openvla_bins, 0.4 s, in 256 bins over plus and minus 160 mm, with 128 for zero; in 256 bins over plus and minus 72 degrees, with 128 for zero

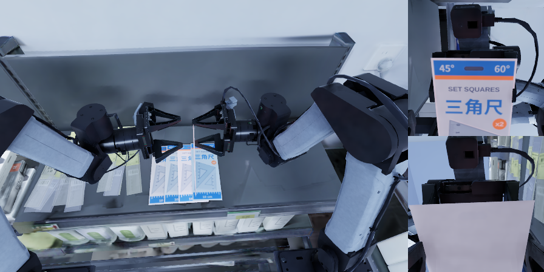R -14 -9 565, -100 4 -4, -1 64 77, 81. L -69 -7 559, 98 -13 15, 4 -64 -77, 98. Camera 588, 2 -62 -79

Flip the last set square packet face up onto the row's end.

128 128 128 128 128 128 194 128 128 128 128 128 128 255
